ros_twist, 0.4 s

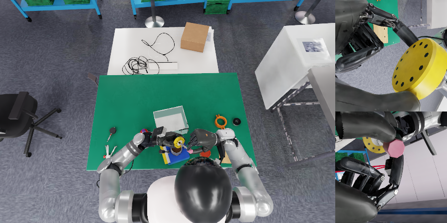R 223 -44 455, -29 82 -49, 24 56 79, 17, tips 35 137 98, 44 132 143, 30 99 79, 7 105 80, -18 110 73. L 279 10 409, -79 -53 30, -41 83 37, 54, tips 84 -117 111, 94 -151 139, 48 -91 76, 27 -99 79, 11 -103 74. Camera 51 53 1287, 42 0 -91, -4 -100 -2

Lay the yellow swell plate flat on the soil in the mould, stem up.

right_twist: {linear: {x: 0.012, y: 0.010, z: -0.010}, angular: {x: 0.01, y: 0.00, z: -0.02}}
right_gripper: {position: 0.000}
right_thumb: {thumb_x: 0.000, thumb_y: 0.000, thumb_z: 0.000}
right_index: {index_x: 0.000, index_y: 0.000, index_z: 0.000}
right_middle: {middle_x: 0.000, middle_y: 0.000, middle_z: 0.000}
right_ring: {ring_x: 0.000, ring_y: 0.000, ring_z: 0.000}
right_little: {little_x: 0.000, little_y: 0.000, little_z: 0.000}
left_twist: {linear: {x: 0.000, y: 0.000, z: 0.000}, angular: {x: 0.00, y: 0.00, z: 0.00}}
left_gripper: {position: 0.011}
left_thumb: {thumb_x: 0.000, thumb_y: 0.000, thumb_z: 0.000}
left_index: {index_x: 0.000, index_y: 0.000, index_z: 0.000}
left_middle: {middle_x: 0.000, middle_y: 0.000, middle_z: 0.000}
left_ring: {ring_x: 0.000, ring_y: 0.000, ring_z: 0.000}
left_little: {little_x: 0.000, little_y: 0.000, little_z: 0.000}
